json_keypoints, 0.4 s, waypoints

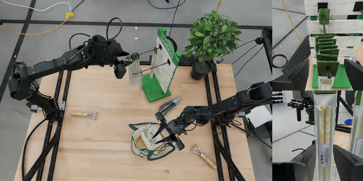R -152 -83 203, -55 82 -13, 83 56 0, 21. L 196 48 320, 35 -82 -46, -92 -39 0, 45. Camera -292 1 1032, 42 1 -91, 3 -100 0
{"right": {"points": [-86.1, -182.2, 218.5, -169.4, -94.8, 203.1, -135.3, -72.0, 203.0]}, "left": {"points": [154.2, 146.1, 375.1, 166.2, 35.1, 320.5, 225.8, 60.5, 320.4]}}

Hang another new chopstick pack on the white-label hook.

{"right": {"points": [-88.9, -178.2, 354.9, -169.4, -89.0, 339.3, -141.7, -70.3, 338.9]}, "left": {"points": [142.4, 171.4, 376.9, 153.7, 60.1, 322.4, 214.5, 85.8, 322.5]}}
